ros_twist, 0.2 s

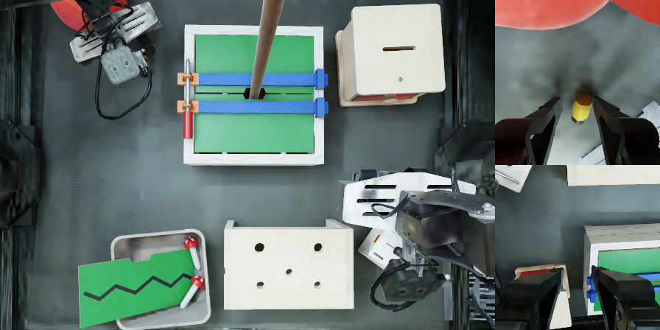R -4 -178 211, 18 8 -98, 1 100 9, 30. L 214 191 12, -27 -19 -94, 45 -89 5, 35. Camera -2 3 701, 3 -3 -100, 0 -100 3

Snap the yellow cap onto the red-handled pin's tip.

right_twist: {linear: {x: 0.000, y: 0.000, z: 0.000}, angular: {x: 0.00, y: 0.00, z: 0.00}}
right_gripper: {position: 0.030}
left_twist: {linear: {x: 0.001, y: 0.002, z: 0.001}, angular: {x: 0.00, y: 0.00, z: 0.00}}
left_gripper: {position: 0.036}
